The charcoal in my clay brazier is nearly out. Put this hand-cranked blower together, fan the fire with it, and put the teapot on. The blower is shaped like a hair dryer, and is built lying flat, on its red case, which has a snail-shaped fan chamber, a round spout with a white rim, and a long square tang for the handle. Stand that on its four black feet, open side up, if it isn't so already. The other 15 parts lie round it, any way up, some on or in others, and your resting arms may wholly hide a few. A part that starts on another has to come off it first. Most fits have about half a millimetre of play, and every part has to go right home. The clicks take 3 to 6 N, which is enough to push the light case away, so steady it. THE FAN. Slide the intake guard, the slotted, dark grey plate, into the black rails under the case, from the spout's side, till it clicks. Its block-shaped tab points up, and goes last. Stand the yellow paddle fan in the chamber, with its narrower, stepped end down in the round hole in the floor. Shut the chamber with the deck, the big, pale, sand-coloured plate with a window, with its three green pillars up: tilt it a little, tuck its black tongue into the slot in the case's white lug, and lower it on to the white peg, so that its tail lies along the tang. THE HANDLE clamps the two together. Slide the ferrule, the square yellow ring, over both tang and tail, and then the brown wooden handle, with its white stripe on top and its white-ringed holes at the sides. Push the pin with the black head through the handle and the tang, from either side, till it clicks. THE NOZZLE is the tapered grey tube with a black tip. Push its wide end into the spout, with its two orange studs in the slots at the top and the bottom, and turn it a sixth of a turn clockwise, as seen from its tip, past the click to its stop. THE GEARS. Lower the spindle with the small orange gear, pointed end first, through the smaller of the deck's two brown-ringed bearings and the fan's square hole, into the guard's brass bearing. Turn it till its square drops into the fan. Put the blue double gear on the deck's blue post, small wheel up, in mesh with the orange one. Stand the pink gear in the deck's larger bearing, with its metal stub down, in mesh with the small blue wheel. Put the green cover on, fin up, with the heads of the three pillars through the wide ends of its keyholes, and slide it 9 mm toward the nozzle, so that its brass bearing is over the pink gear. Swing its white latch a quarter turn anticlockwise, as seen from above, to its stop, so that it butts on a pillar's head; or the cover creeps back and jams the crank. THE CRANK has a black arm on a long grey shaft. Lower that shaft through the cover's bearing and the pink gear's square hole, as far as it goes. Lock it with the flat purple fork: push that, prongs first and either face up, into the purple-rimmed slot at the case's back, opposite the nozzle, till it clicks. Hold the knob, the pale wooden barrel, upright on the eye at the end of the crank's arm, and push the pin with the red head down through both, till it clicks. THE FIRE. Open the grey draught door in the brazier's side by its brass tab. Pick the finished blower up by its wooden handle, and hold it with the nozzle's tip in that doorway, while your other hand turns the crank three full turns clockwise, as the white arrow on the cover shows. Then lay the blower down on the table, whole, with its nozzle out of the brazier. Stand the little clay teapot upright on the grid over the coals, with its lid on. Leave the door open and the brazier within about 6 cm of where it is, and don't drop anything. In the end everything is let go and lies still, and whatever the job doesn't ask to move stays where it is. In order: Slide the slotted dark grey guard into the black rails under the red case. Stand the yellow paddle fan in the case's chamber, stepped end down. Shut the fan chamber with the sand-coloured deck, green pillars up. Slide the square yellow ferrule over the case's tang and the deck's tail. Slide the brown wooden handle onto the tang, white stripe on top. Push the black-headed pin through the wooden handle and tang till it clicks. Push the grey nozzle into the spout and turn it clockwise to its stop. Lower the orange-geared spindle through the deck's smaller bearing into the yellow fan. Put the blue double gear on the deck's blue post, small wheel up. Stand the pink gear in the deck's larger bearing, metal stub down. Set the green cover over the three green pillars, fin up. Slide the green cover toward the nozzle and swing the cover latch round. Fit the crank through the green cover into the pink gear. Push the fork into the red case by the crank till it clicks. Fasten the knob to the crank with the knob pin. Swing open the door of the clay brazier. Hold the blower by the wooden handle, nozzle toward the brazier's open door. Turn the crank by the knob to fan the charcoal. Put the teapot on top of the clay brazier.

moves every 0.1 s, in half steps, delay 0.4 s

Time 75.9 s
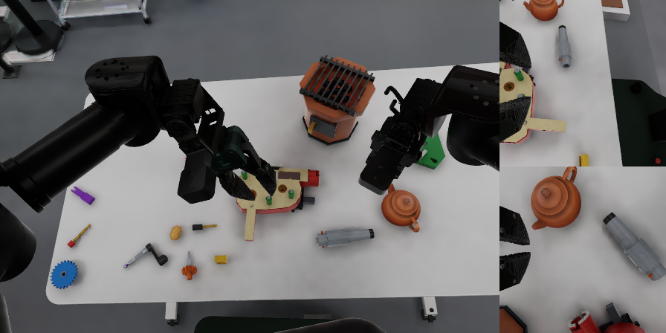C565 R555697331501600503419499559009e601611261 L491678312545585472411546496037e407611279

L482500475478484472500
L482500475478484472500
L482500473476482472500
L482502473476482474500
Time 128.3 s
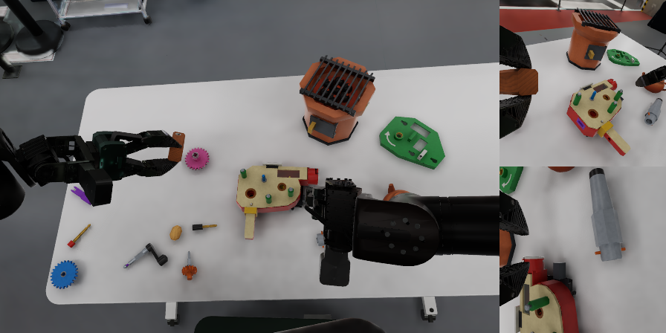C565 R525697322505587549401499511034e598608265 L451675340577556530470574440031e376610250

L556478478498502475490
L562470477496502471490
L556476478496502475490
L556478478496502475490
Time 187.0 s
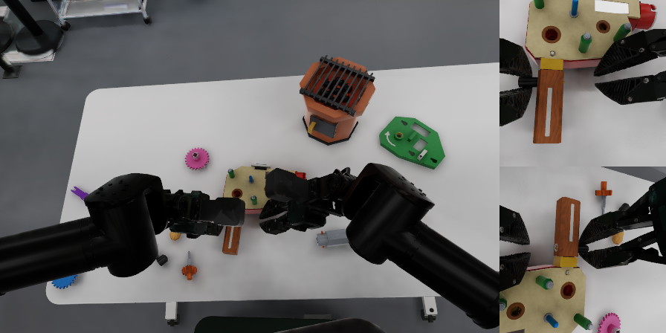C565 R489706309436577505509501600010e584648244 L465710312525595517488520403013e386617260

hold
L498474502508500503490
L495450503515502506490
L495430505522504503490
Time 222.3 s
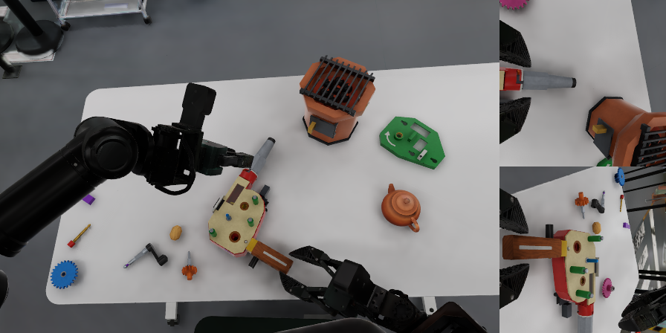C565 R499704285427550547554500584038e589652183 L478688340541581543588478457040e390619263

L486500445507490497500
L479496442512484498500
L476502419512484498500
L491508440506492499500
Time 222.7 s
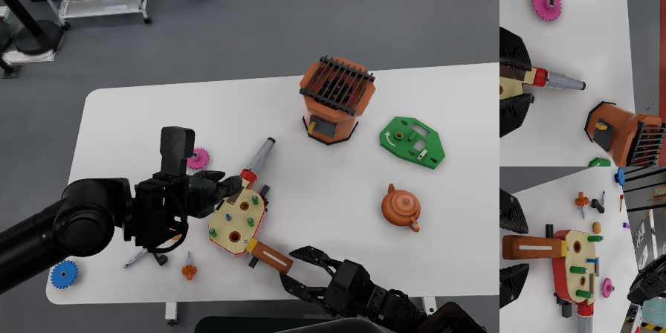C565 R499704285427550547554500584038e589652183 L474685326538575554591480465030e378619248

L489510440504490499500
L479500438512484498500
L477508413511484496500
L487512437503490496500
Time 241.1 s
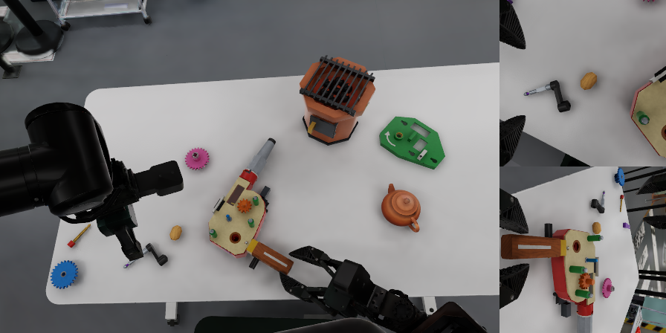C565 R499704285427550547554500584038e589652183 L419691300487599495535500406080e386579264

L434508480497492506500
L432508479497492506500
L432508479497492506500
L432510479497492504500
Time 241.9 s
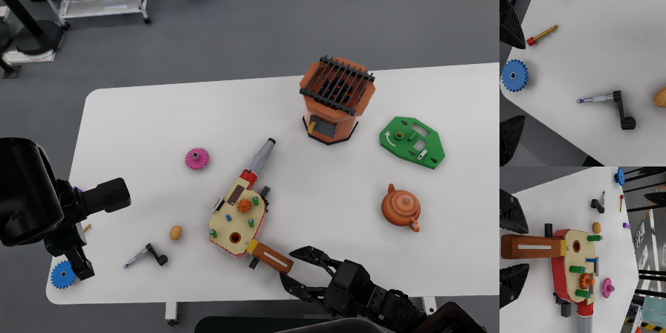C565 R499704285427550547554500584038e589652183 L392695291480597489545499411080e376580251

L474518496500498502500
L474518496
L480514499500498502500
L484512498
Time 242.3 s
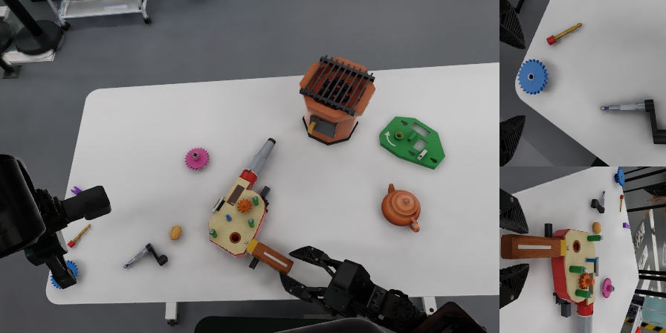C565 R499704285427550547554500584038e589652183 L384697288479597487548499412080e373581247

L486512498
L486512498500498502500
L486512498
L488510500e495514495
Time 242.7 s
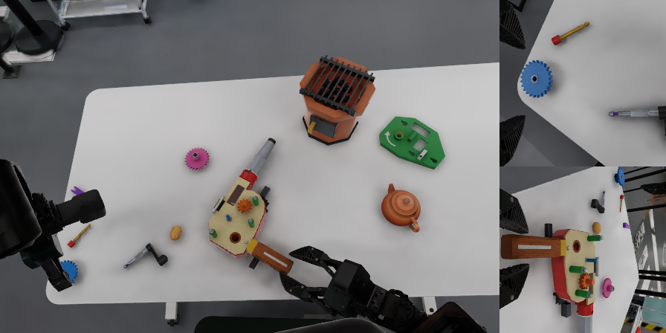C565 R499704285427550547554500584038e589652183 L380700287478597487549499413080e373581247

L491506503e495514493
L498502502
L499500504
L499500504
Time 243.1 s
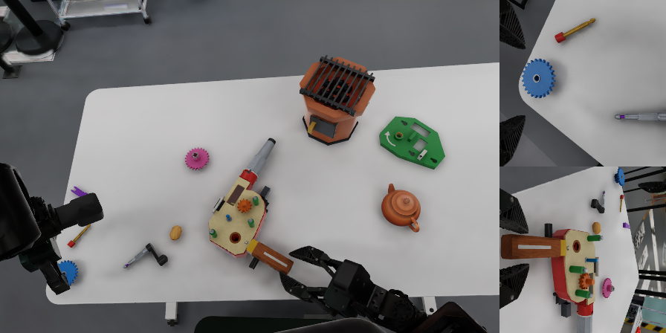C565 R499704285427550547554500584038e589652183 L377702286477596486550499413080e373582246

L497500504
L497498504
L499500504
hold
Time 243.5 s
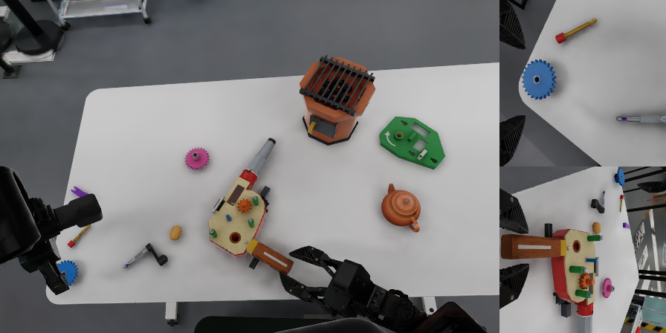C565 R499704285427550547554500584038e589652183 L377703286478596486550499414080e372583246

hold
hold
hold
L494520499
L488538498
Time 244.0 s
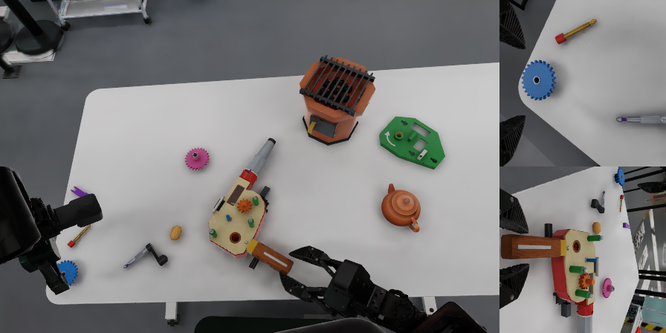C565 R499704285427550547554500584038e589652183 L377703286478596486550499414080e372584246

L489538492500500502500
L491530493
L495526495
L495524495
L497520495
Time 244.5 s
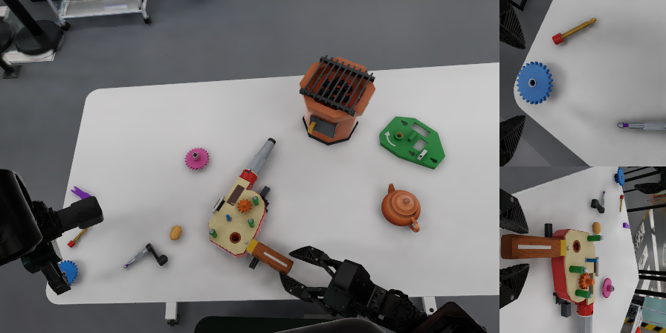C565 R499704285427550547554500584038e589652183 L375708286477596487550500414080e372585247

L499516496
L498510498
L498510498
L498512500
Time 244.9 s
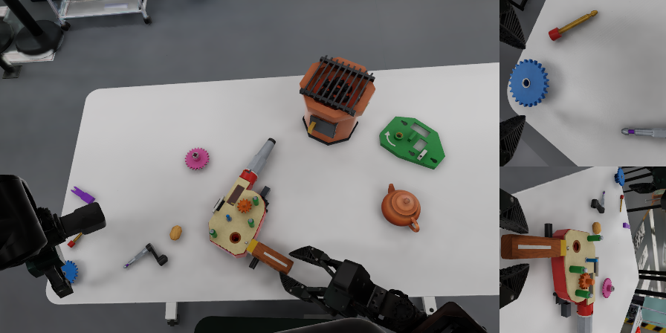C565 R499704285427550547554500584038e589652183 L374713285477596487550500413080e373587248

L498514498
L498510498
L500504498
L500500500500500498460
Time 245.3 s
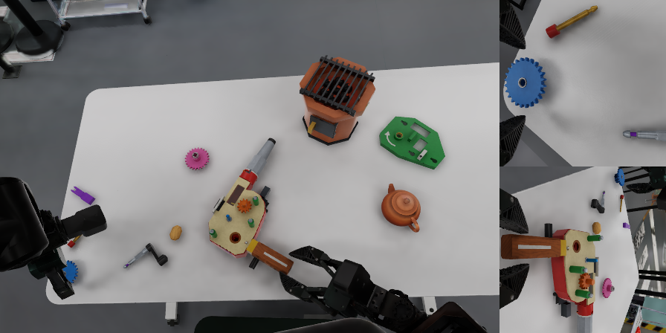C565 R499704285427550547554500584038e589652183 L374715285477596487550500413080e373588249

L502500500500500498460
L500500500500500500460
L500502498500500500460
L500502498500500500460
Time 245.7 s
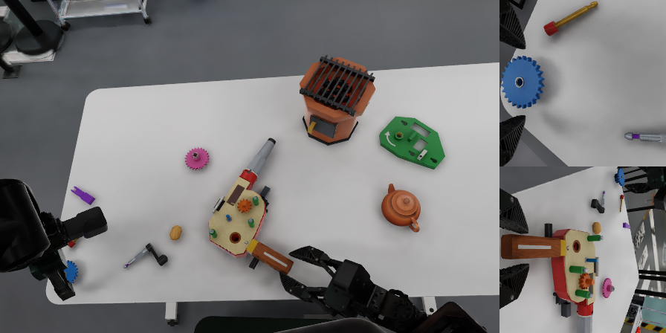C565 R499704285427550547554500584038e589652183 L374716285477596487550500413076e373589249

L500502498500500500460
hold
hold
hold
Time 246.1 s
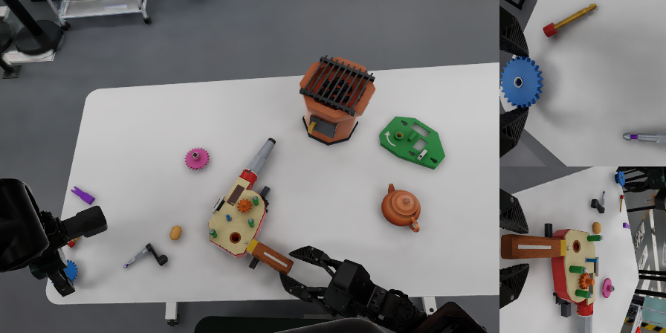C565 R499704285427550547554500584038e589652183 L374716285477596487550500413063e373589249

hold
L500470498
L500440498
L503410505
L503394505
L505432507
L505476507e493504483
Le495512493
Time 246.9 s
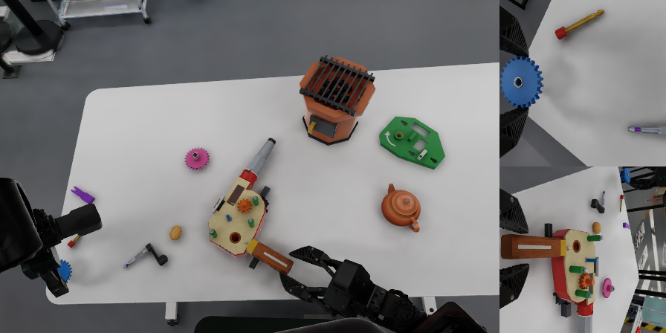C565 R499704285427550547554500584038e589652183 L373706284477596486550499413063e371586244

L504502499
hold
hold
hold
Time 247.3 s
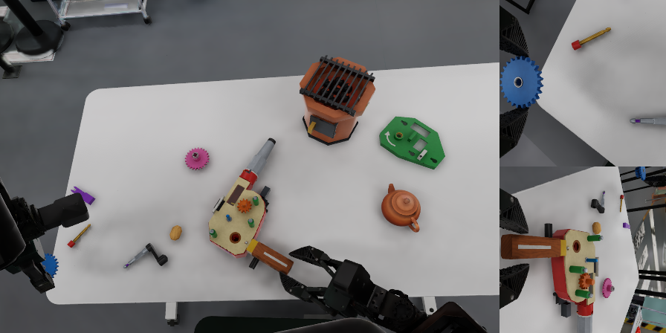C565 R499704285427550547554500584038e589652183 L373697285477596487550501413063e369583239

hold
L503500509502502500490e502500502
L508506530508508499490e503502507
L517514561516520498490e504504513
L531518590526528500490e505508519
L551520613533536497490e509512524
L583520628540544492490e510518528
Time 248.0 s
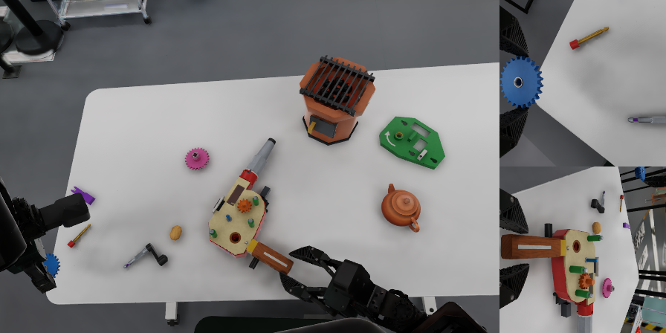C565 R499704285427550547554500584038e589652183 L374698286477597488549501413063e369584239

L614516637545546487490e512522530
L651508635547548481490e513530534
L685496624551550473490e515536535
L715482602552550466490e515542531
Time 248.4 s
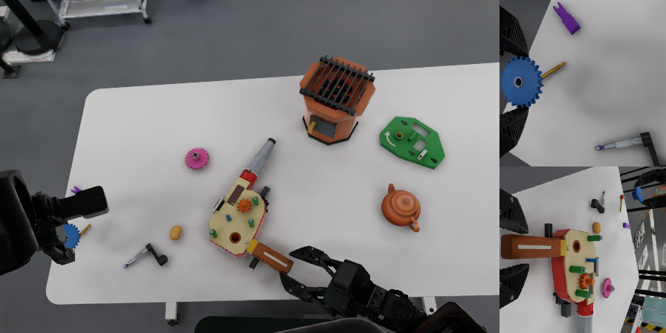C565 R499704285427550547554500584038e589652183 L385701310481596519525524406063e371586243

L731462574551546457490e516550529
L738442545550542449490e517556523
L728420517547536443490e515560519
L706404491542530440490e516562513
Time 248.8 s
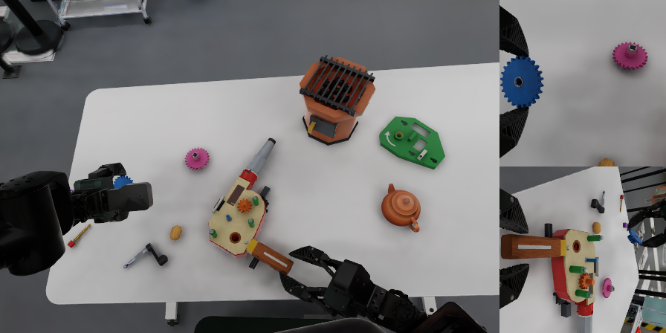C565 R499704285427550547554500584038e589652183 L422699337511582556500556417063e373593249

L678388473538524437490e515562506
L644382461534516436490e514562500
L606384456528512439490e513558494
L572394454521508445490e510552489
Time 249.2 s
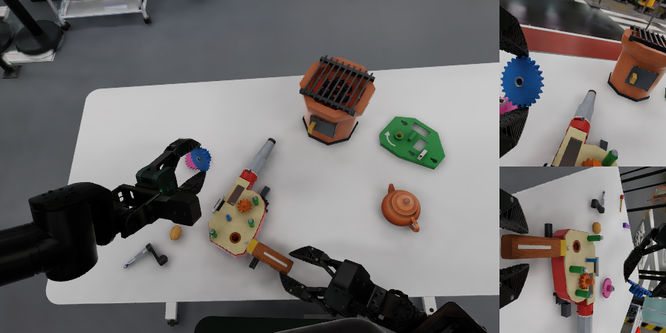C565 R499704285427550547554500584038e589652183 L469682343555545570508581442063e377603253

L543406460518504452490e508544487
L523426467512502461490e508536489
L512446476509502471490e505526491
L504470486505500483490e503516494
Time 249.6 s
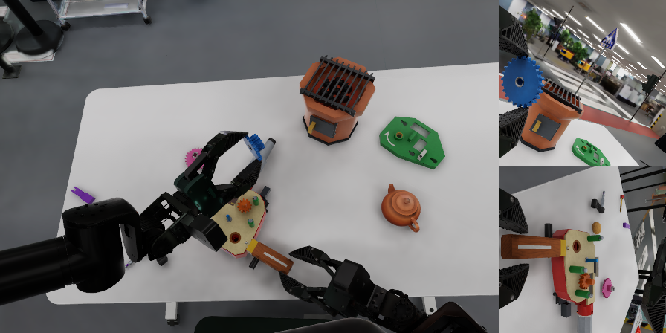C565 R499704285427550547554500584038e589652183 L493657334572500569540582458063e379614253

L498492498501498494490e502508498
hold
hold
hold
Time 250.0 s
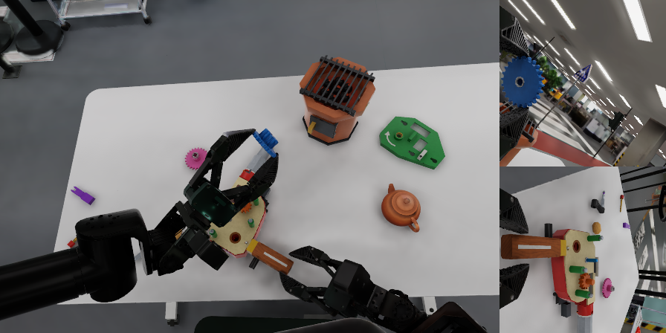C565 R499704285427550547554500584038e589652183 L497645329572481567555574462063e380620251

hold
L500518500
L500534500
L500544500
L498530500
L500524500
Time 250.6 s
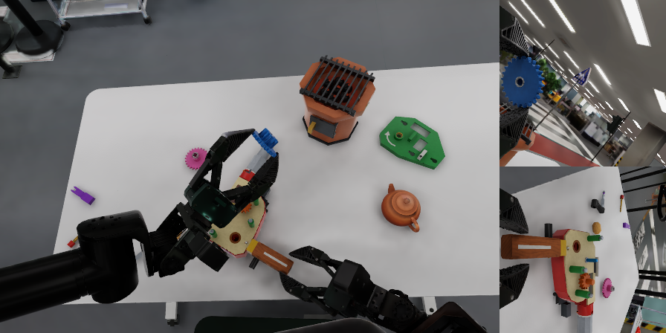C565 R499704285427550547554500584038e589652183 L497645329571479568557574463063e381621251

L500522500
L500524498
L498522500
L500520498
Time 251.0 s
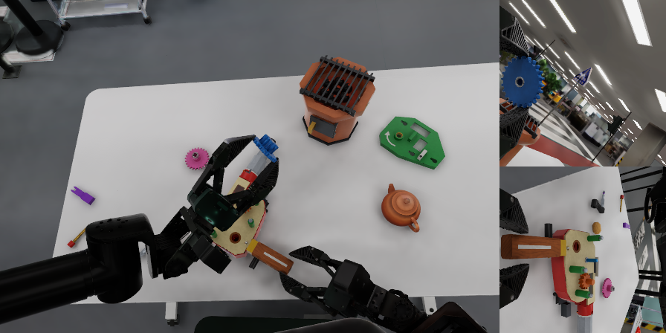C565 R499704285427550547554500584038e589652183 L497650329570480568557574463063e382623252

L500520500
L500520498
L500514500
L500510498
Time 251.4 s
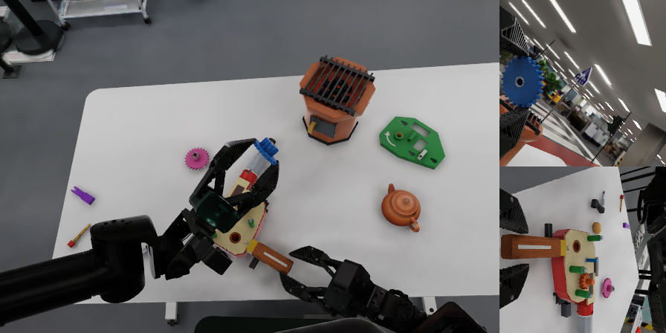C565 R499704285427550547554500584038e589652183 L496654329570480568557574463063e383625252

L500504498
L500504498
hold
hold
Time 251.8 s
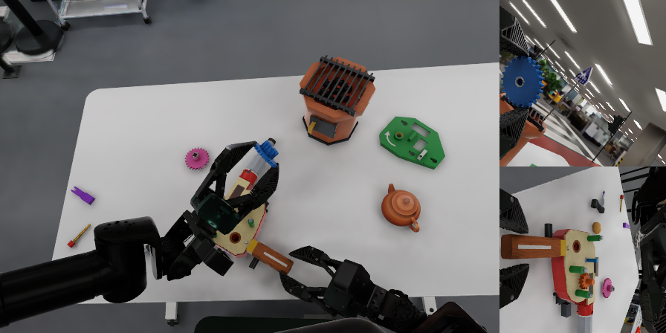C565 R499704285427550547554500584038e589652183 L497656329570480568557574463063e384626252

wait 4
R512474500497498506500
R524450502495496509500
R532442527491492517500
R527446547486488526500
R530452567484488528514
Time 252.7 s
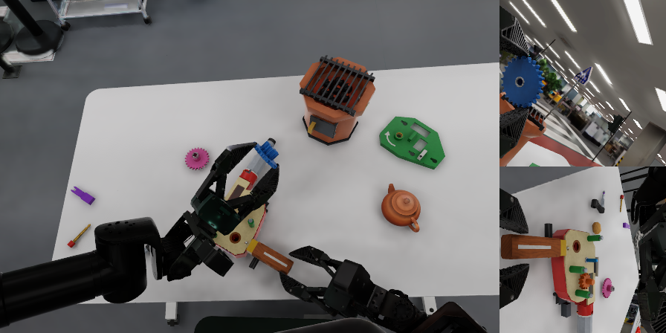C565 R499702285425549545553503585038e590652184 L497657329571480568557574463063e384626253

R527452573484488528514
R525452573486488528511
R523452572486488528505
R524452570484488528500
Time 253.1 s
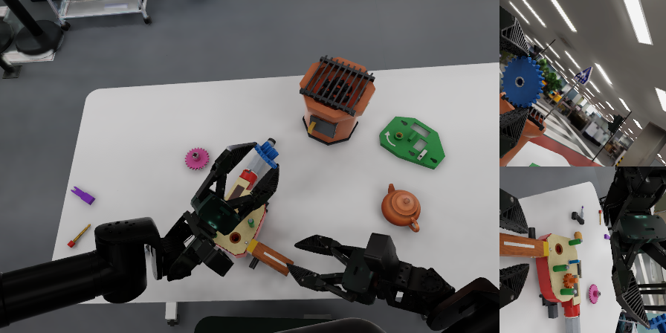C565 R503692289415541535545518588040e592652189 L497657329571480568556574463063e384626253

R522450570483488530500
R520452568483488530500
R518454566481488529500
R518452566481488529500
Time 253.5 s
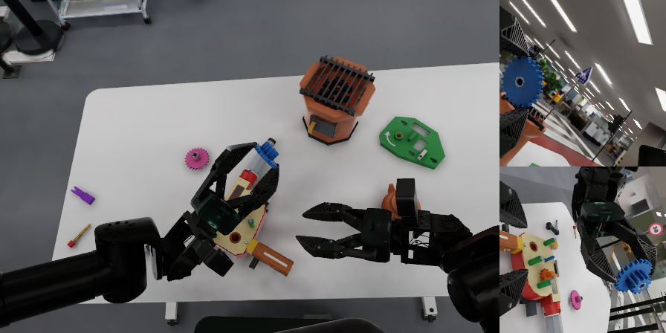C565 R507681302405523520527540588051e590655208 L497657329571480568556574463063e384626253

R518450568481488529500
R514452567481486529500
R510450564483486530500
R495464546489492521500
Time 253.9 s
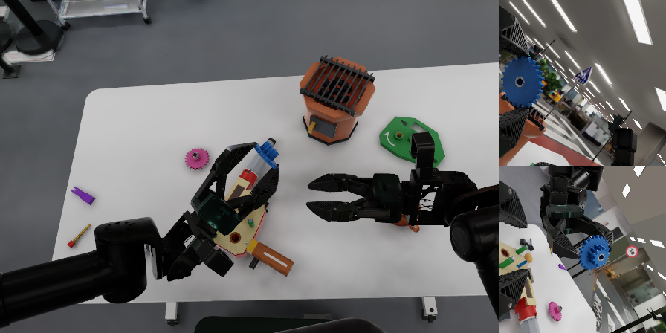C565 R511671314400503508509555583051e587654227 L497657329571480568556574463063e384626253

R482480526493496509500
R480488509495496505500
R483488505497498506500
R485490506
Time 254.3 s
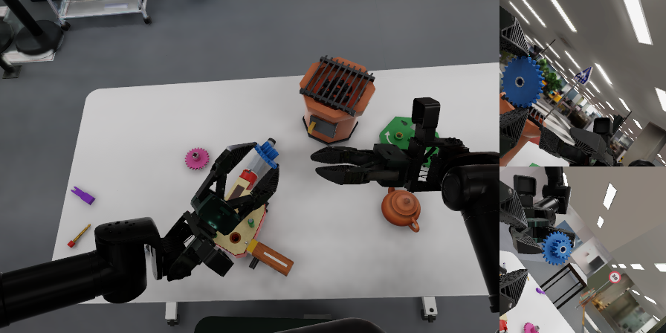C565 R513663324401486501492563577051e582651242 L497657329571480568556574463063e384626253

R487492506497498504500
R487492506
R487492506497498504500
R491496503e505490509
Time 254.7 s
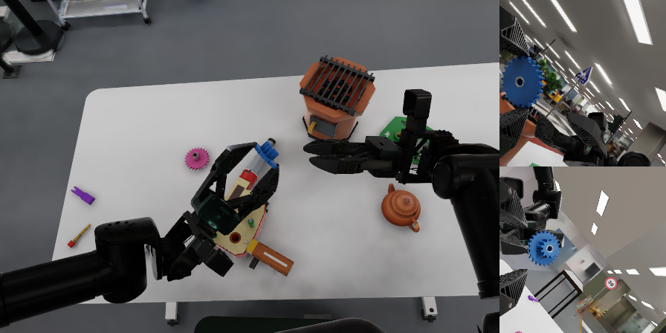C565 R510661326402482499487565575051e579649247 L497657329571480568556574463063e384626253

R496498501e509492505
R500506500
hold
hold
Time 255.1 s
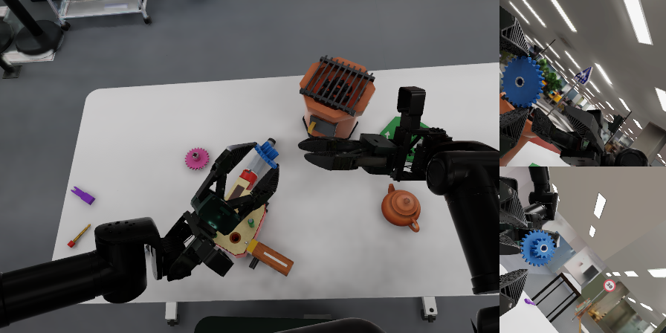C565 R507658328402478499484566574051e578649249 L497657329571480568556574463063e384626253

hold
R480494501502498498500
R463490502
R459486502502496498500
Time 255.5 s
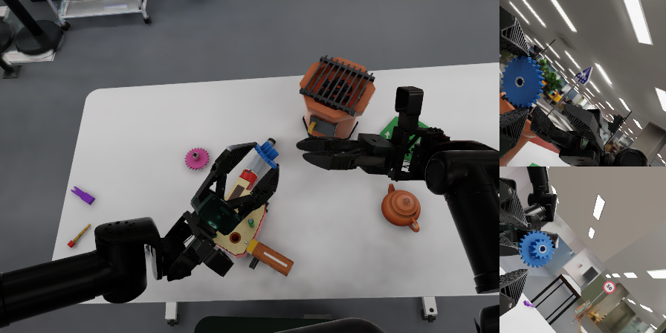C565 R507659327402479498485566573051e578648249 L497657329571480568556574463063e384626253

R464490498
R470492499
R472494496
R478496497
R482498497
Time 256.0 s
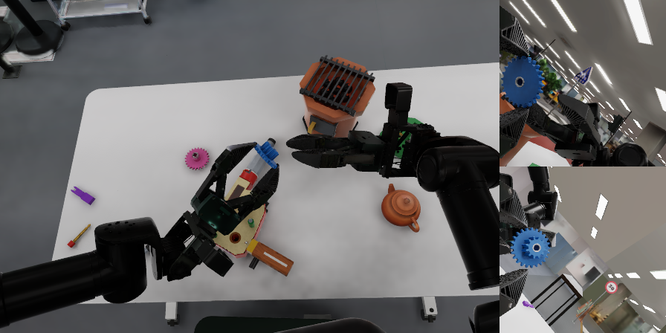C565 R501657328402481497485565574051e576648250 L497657329571480568556574463063e384626253

R486498496
R486498496e506498501
R484498498e506496501
R484500498
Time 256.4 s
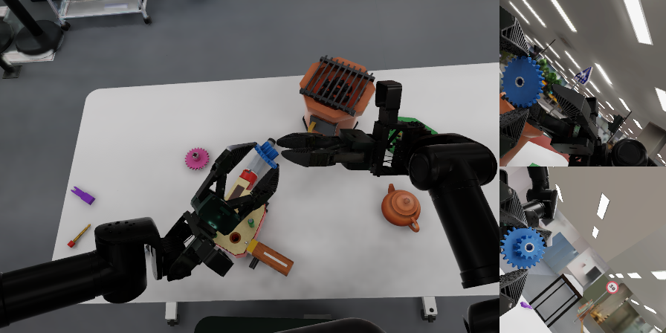C565 R497657328402481497485565574051e575648251 L497657329571480568556574463063e384626253

R492498499
R496498497
R498500498498500500460
R498500498500500500460
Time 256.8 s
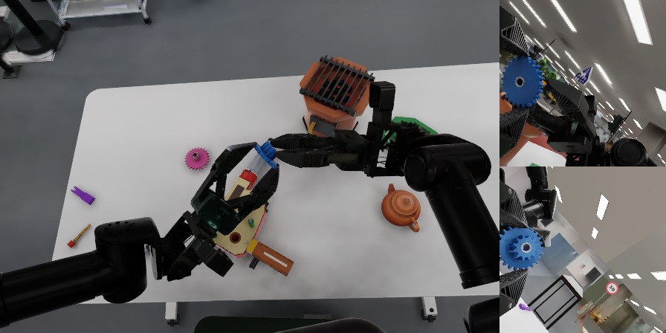C565 R495656328402481497485565574051e575648251 L497657329571480568556574463063e384626253

R498500498500500500460
R500500500500500500469
R500500500500500500468
R500500500500500500468
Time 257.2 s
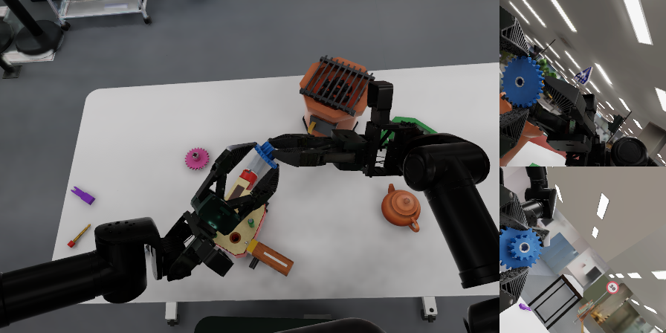C565 R494656328402481497485566574032e575648251 L497657329571480568556574463063e384626252

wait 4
L500500500502502498514
L500500500502502498507
L500500500500500500506
hold
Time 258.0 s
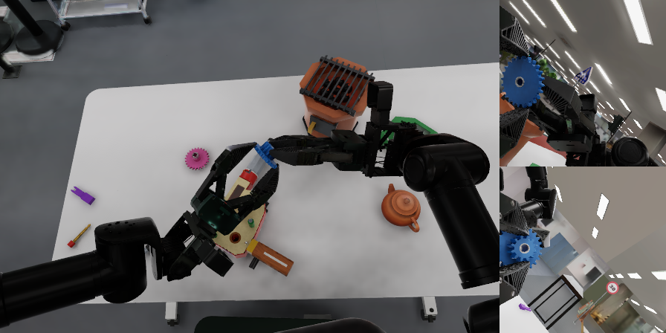C565 R494656328402481497485566574032e575648251 L497657329571480568556574463063e384626253

hold
hold
hold
L489504494
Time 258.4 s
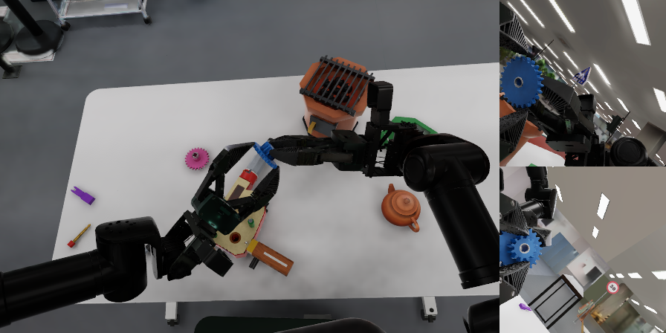C565 R494656328402481497485566574032e575648251 L497656329571479567557574463069e384626253

L482506485
L474510474
L475508468
L476508474
L481504479
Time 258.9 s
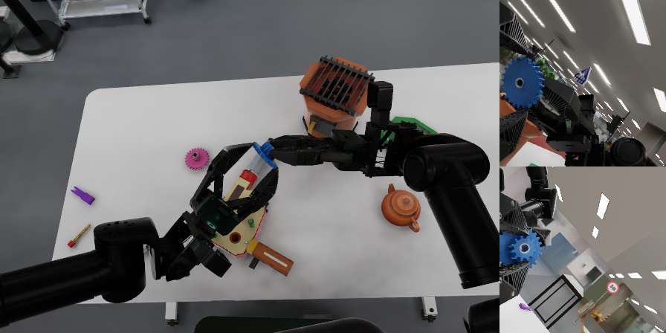C565 R494656328402481497485566574032e575648251 L495657328571480568556574463069e383625251

L485502481
L488502484
L490502486
L492502487
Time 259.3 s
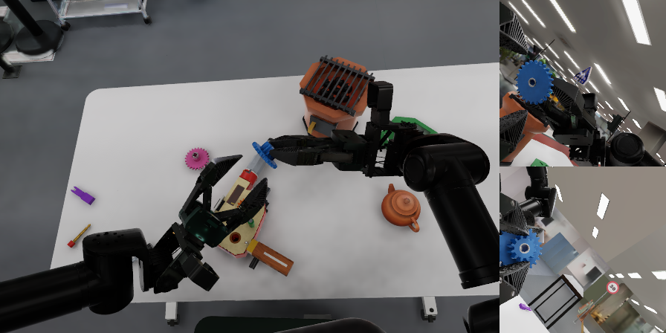C565 R494656328402481497485566574032e575648251 L490659323571480568556574463069e380624248

L492502487
L492502487
L492502489
L497500493
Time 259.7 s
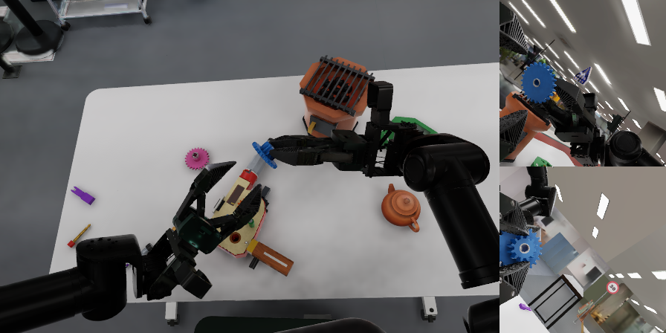C565 R494656328402481497485566574032e575648251 L487660321571480568556574463069e379623246

L501498496
L502498498
hold
hold
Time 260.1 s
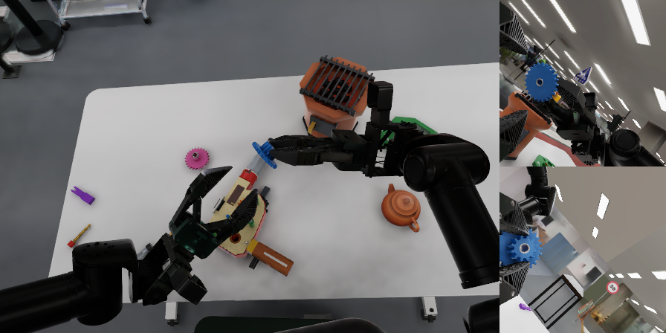C565 R494656328402481497485566574032e575648251 L486660319571480568556574463069e378622245

L481494495
L458492494
L441484513
L443476532
L452474537
L451472539
L450472537
